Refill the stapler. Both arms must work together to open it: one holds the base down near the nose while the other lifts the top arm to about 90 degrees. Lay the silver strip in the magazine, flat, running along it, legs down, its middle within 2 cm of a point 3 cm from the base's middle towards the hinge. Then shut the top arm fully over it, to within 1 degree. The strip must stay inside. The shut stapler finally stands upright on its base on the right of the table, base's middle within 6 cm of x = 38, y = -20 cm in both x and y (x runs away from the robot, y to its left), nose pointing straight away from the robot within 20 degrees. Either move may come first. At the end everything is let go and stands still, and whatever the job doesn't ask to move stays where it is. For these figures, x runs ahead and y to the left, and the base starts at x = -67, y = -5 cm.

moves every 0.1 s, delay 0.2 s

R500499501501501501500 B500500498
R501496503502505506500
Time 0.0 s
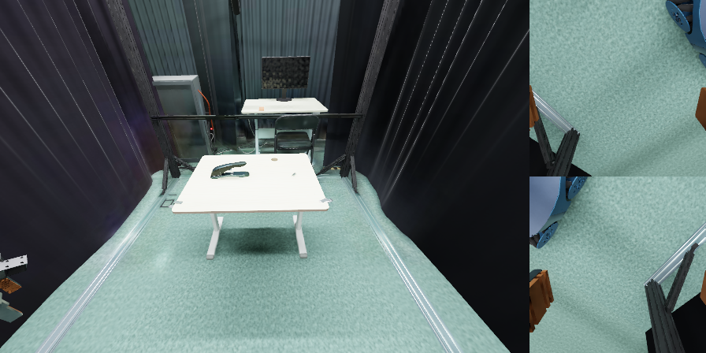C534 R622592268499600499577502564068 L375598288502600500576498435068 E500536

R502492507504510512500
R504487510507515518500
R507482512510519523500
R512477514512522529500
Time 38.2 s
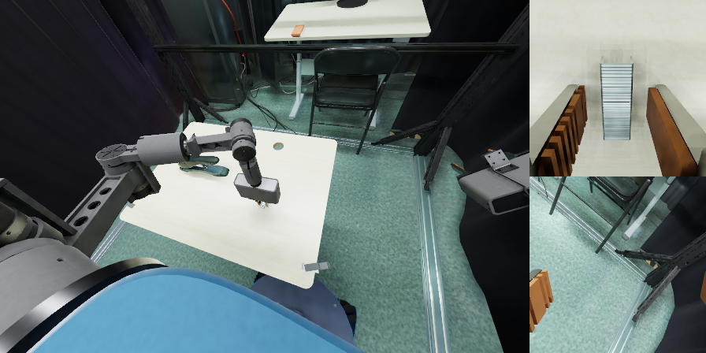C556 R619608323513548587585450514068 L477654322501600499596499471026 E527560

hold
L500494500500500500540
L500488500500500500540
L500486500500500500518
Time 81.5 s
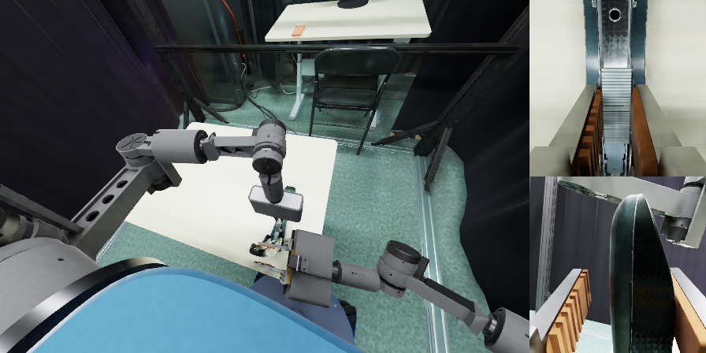C556 R480602269406471519524485596032 L492641301500600499595499470011 E527560

L499503500
L499502500
L499502500
L499502500
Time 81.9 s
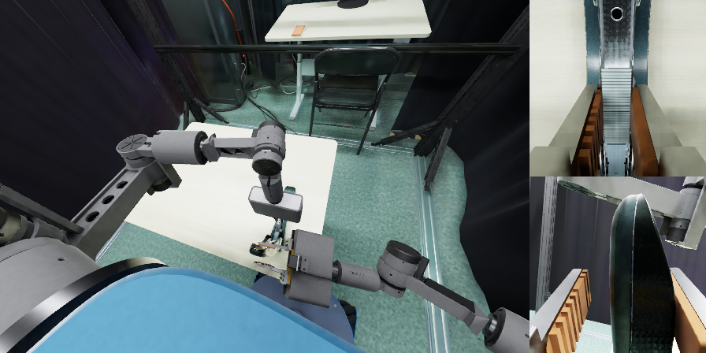C556 R480602269406471519524485596032 L492641301500600499595499470011 E527560

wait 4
L501501500
L502501500
hold
hold
hold
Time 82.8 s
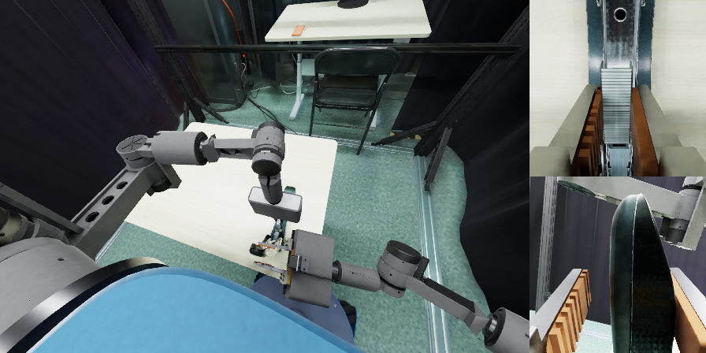C556 R480602269406471519524485596032 L491642301500600499595499470011 E527560

hold
L501500500
L502500499
hold
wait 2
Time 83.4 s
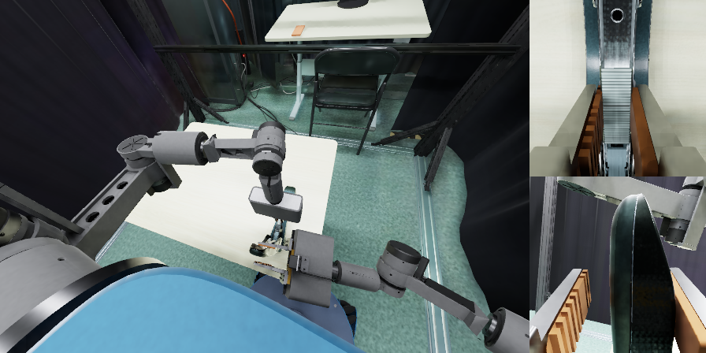C556 R480602269406471519524485596032 L492642301500600499595499470011 E527560

hold
L500502500500499500490
L500504500
L500503500500500500514
L500502500500500500509
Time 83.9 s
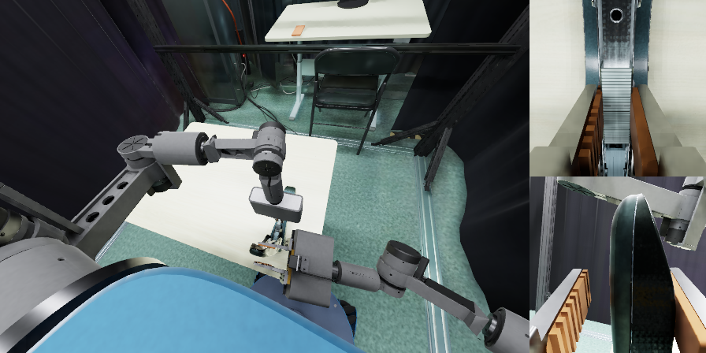C556 R480602269406471519524485596032 L492643301500600500595499470011 E527560

hold
hold
hold
hold
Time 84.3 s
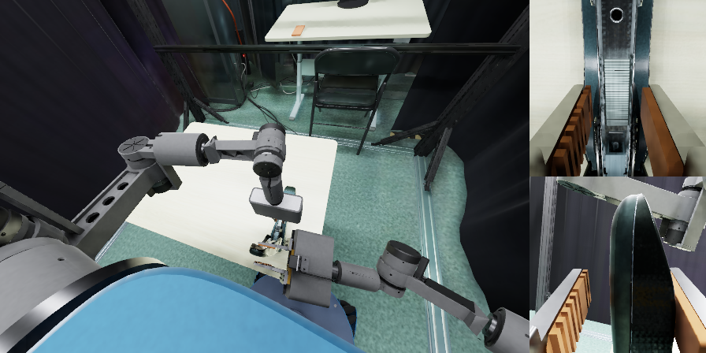C556 R480602269406471519524485596032 L492643301501600500595499470020 E527560

hold
L500494500500500500525
L500488500500500500525
L501486500500500500507
L500486500
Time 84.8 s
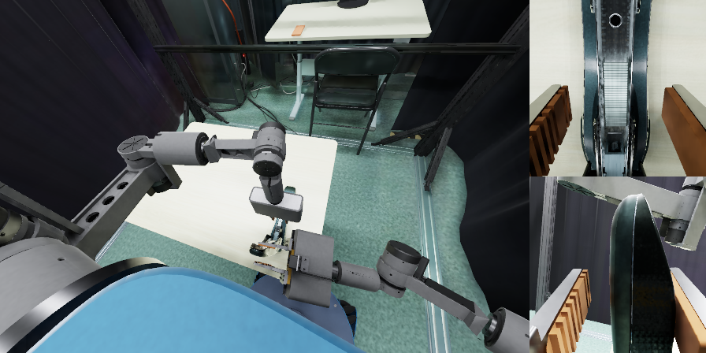C556 R480602269406471519524485596032 L492642302501600500596499471042 E527560

L500487500
L500493500
hold
hold
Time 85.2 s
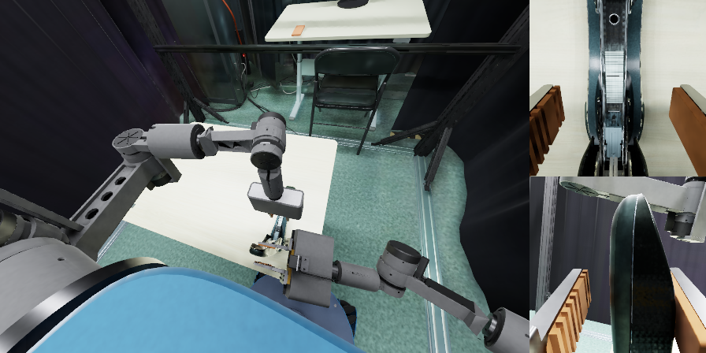C556 R480602269406471519524485596032 L492636302501600500596499470045 E527560

hold
L499500499
L497501500497500499500
L494502501494500497500
L491503502491499496500
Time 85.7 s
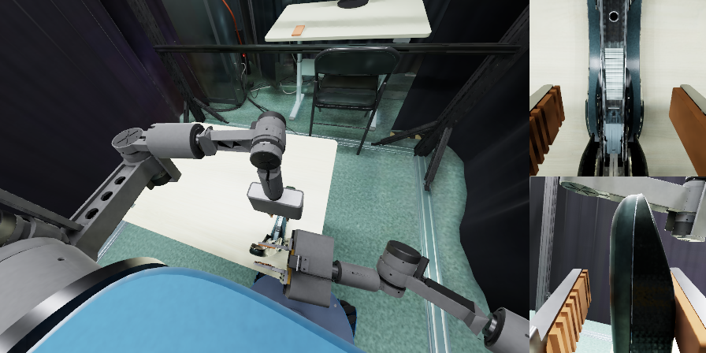C556 R480602269406471519524485596032 L492636301501600499595499470045 E527560

L490502502489499494500
L489500503488498492500
L487498505487496490500
L487496508488494488500
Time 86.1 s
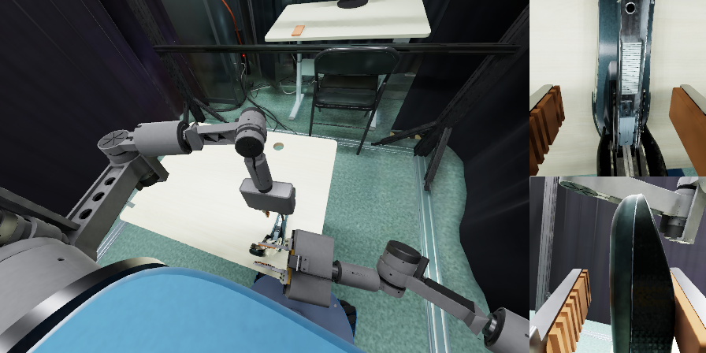C556 R480602269406471519524485596032 L488636302509599486595487472045 E527560

L488493511489493486500
L487489514490492485500
L487486518493490484500
L486484523495488483500
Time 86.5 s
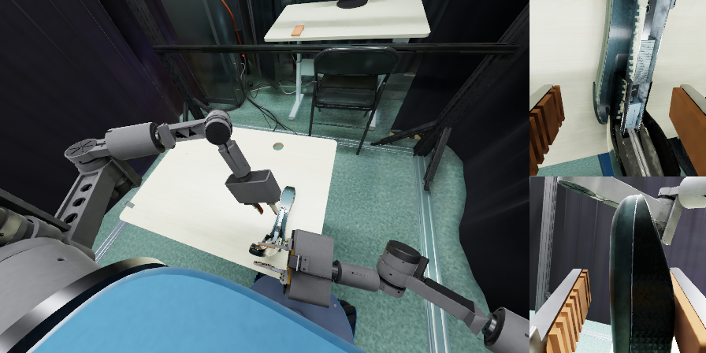C556 R480602269406471519524485596032 L483634306529591471592465482045 E527560

L485484527497488485500
L483483530500486486500
L481483531502486487500
L480483531503487488500
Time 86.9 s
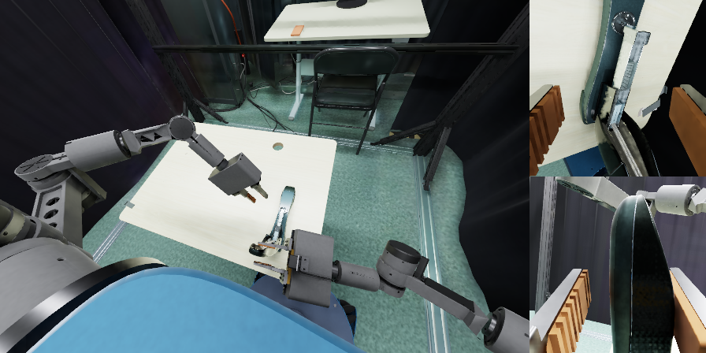C556 R480602269406471519524485596032 L478628314552580472583445497045 E527560

L479485530503487490500
L480487527504488493500
L482489523504490495500
L486492517503493496500
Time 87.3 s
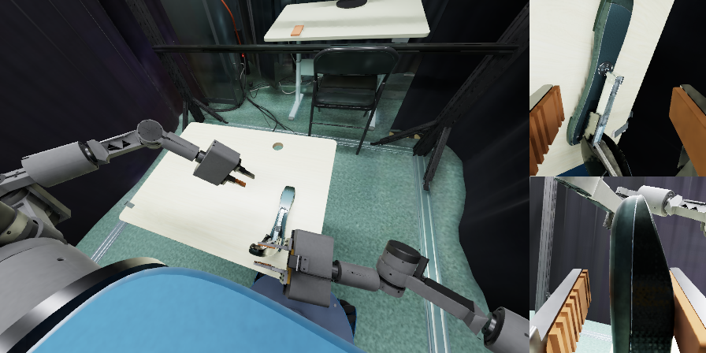C556 R480602269406471519524485596032 L469619329571569489570429510045 E527560

L491496509501495498500
L496499503
hold
hold
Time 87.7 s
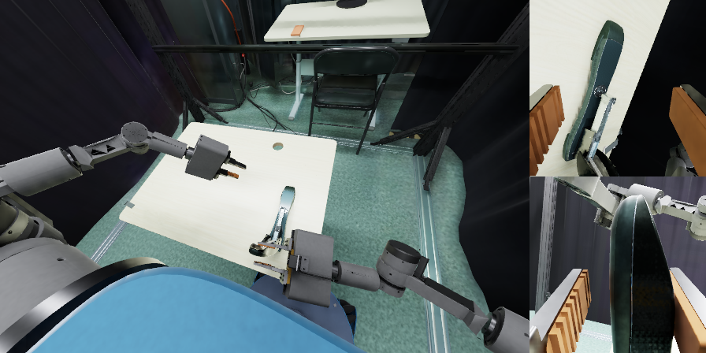C556 R480602269406471519524485596032 L464617335575566499566426513046 E527560

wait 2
R502499506497501502500
R504497511493501504500
R504496513492501505500
R504496512493501505500
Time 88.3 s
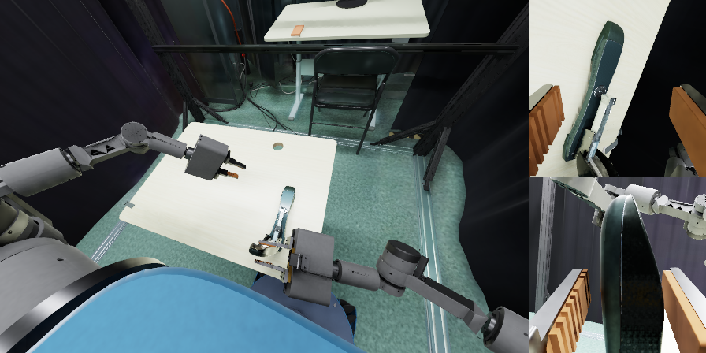C556 R481602271407470520525488596032 L464617335575566499566426514046 E527560

R504497512492502505500
R504498513492502505500
R504498513492501505500
R504498512493501504500
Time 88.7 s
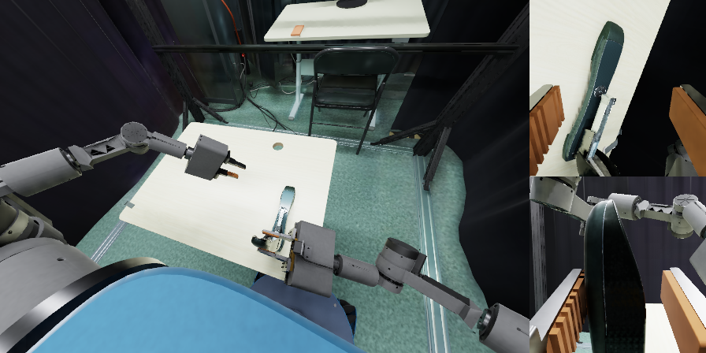C556 R483600276409466526527501596032 L464617335575566499566426514046 E527560

R504499512493502504500
R504500513492502505500
R504500513491502505500
R504500512492501504500
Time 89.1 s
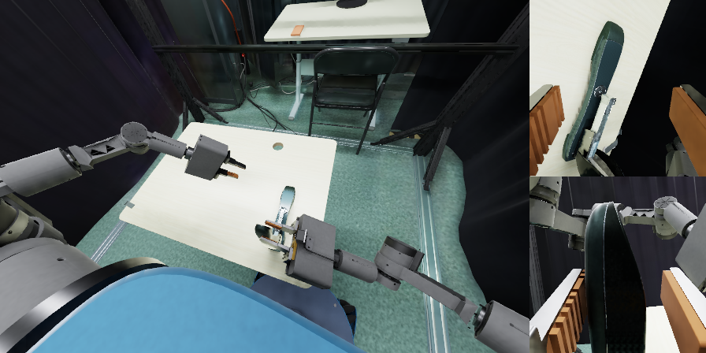C556 R485599282412464532529513595032 L464617335575566499566426514046 E527560

R504501512492501505500
R504501514492502505500
R504501514492502505500
R504502512493502504500
